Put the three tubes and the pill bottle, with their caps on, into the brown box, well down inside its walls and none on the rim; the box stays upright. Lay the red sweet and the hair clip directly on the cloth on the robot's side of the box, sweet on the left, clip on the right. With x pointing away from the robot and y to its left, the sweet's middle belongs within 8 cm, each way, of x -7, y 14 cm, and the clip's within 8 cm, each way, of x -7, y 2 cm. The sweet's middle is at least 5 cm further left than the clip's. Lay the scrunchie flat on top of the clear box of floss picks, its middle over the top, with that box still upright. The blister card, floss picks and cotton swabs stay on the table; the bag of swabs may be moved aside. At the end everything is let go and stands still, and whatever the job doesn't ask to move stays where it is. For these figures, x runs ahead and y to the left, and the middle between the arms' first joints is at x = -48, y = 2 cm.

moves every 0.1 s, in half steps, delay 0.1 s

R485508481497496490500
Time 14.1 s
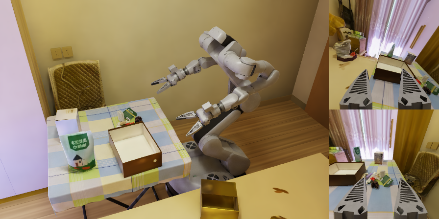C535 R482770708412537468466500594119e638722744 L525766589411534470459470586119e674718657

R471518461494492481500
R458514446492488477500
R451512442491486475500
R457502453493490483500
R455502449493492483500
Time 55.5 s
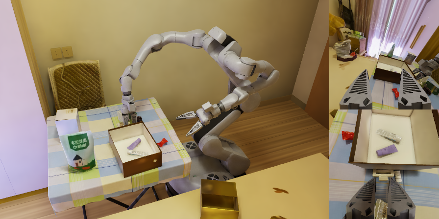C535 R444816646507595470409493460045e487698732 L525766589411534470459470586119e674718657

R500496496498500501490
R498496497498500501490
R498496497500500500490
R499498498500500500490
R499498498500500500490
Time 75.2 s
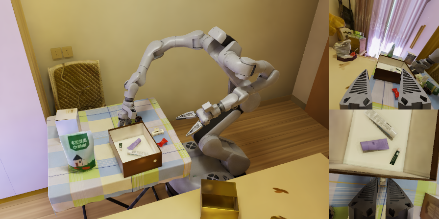C535 R430820638479595475420469449034e490710727 L525766589411534470459470586119e674718657

R499508494
R502506495
R502502495499498498495
R502500495499498498495
R503498496500500500490
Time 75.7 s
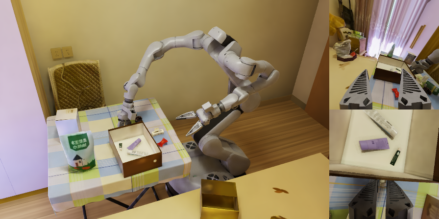C535 R430821637479595475420469449031e490711726 L525766589411534470459470586119e674718657

R503498498500500500490
R503498496500498500490
R499498498500500500490
R499498498500500500490
R500498500500500500490
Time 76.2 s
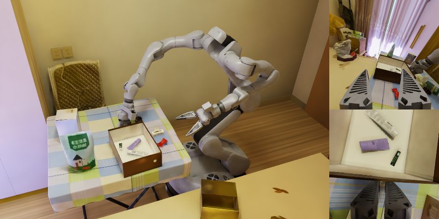C535 R430821637480595475420469448021e490711725 L525766589411534470459470586119e674718657

R500498500500500500495
R500498500500500500495
R500500500500500500495
R498500501500500500505
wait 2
R501466506500502500500
R503432510500504500500
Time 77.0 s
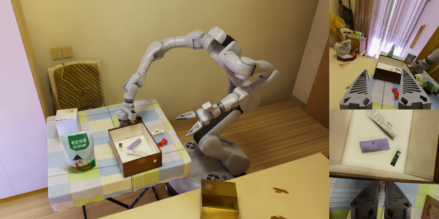C535 R430820637480595475420469448021e490710726 L525766589411534470459470586119e674718657

R495402519497516499500
R487388526496526500500
R485386522496532500500
R489388513496536500500e495470507
R507414471496536500500e497492463
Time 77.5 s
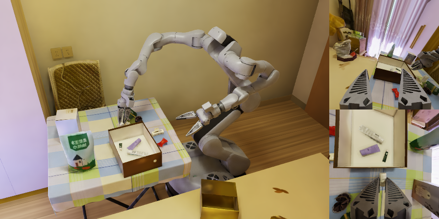C535 R429795641475594476412468466021e487699731 L525766589411534470459470586119e674718657

R528448440496536497500
R541490426498528497500
R538516433499522498500
R542528435500520496500
R532524459500512496500
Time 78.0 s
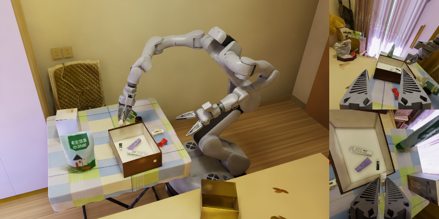C535 R432784626469593480406467493021e489702714 L525766589411534470459470586119e674718657

R525544472501512497500
R519566478499518498500e527544455
R529582474498520497500e536552450
R519552485499512498500
R520560498500510496500
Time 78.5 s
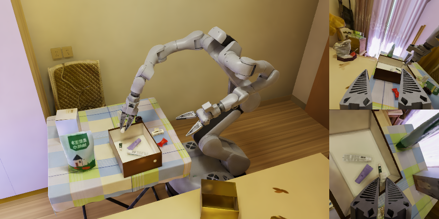C535 R436794618466593483406467507021e495710701 L525766589411534470459470586119e674718657

R511570503498514497500
R515578506501514497500
R515562503501510497500e517522486
R511548499499506498500e511510491
R499534498498506501500
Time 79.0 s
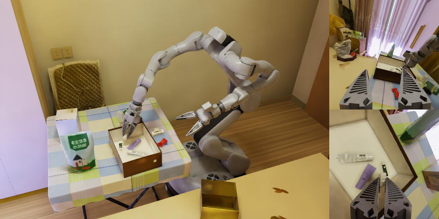C535 R438809619466593486407469517021e501718697 L525766589411534470459470586119e674718657

R504534500
R511532499500504496500
R508520498
R506518499
R504518500e496496505
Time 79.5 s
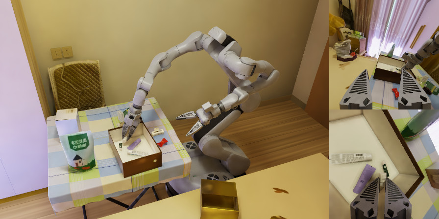C535 R437814619466593486407469520021e503720695 L525766589411534470459470586119e674718657

R504518503e494494506
R495504496
R498508497
R502512499
R503514498
